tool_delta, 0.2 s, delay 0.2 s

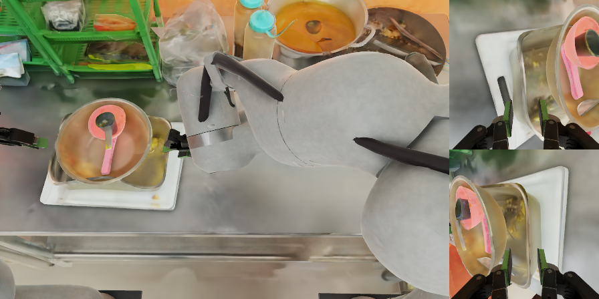R -139 808 390, -65 72 22, 73 68 -6, 38. L -480 811 414, 60 78 17, 79 -56 -25, 38. Camera 924, -2 90 43, 100 2 0

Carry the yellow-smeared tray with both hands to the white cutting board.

R499483446501500501499 L506520448501500499501
